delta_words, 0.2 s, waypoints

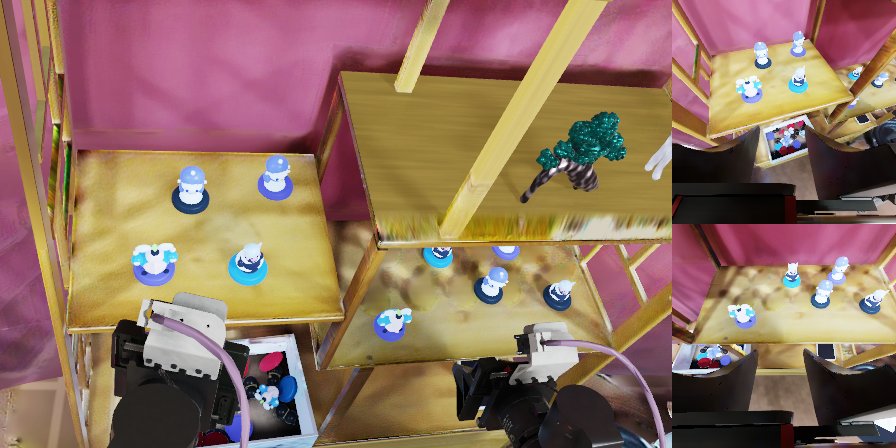R 360 773 381, -17 30 94, 98 0 18, 59. L -3 636 311, 13 20 97, 99 -1 -13, 60. Camera 1158, 17 79 59, 98 -22 0

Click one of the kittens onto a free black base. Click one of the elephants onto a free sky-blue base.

R right 0 tipaway 0 open 1 L right 4 up 28 away 6 tipaway 5 ccw 6 tipright 2 close 1
